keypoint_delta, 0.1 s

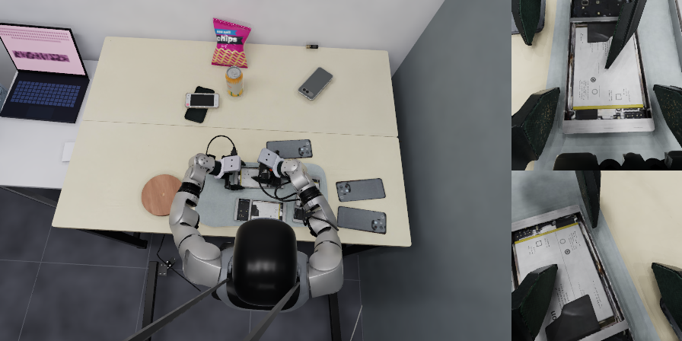R 21 989 375, -73 63 28, 35 -1 94, 82. L -33 984 340, 77 64 -2, -1 -1 -100, 82. Camera 1009, 1 94 34, 100 -1 0

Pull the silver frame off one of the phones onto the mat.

R503508497503503497503506497 L499509500501499499500500499
